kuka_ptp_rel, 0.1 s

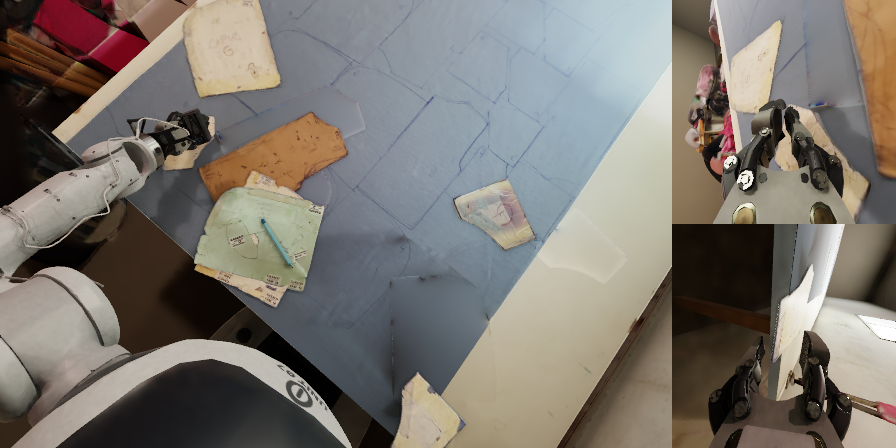R joints -153 -92 114 -104 -167 36 -38, 85 -292 6, 88 27 -38, 36 12 93, 50. L joints 124 -40 -105 -91 86 -3 4, 356 560 49, 86 8 -50, -33 -67 -66, 0. Camera 216 22 882, 18 15 -97, 64 -77 0

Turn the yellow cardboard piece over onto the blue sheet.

R: PTP_REL {A1 0.06, A2 0.01, A3 -0.07, A4 -0.01, A5 -0.07, A6 -0.06, A7 0.08}
R: GRIP(50.5)
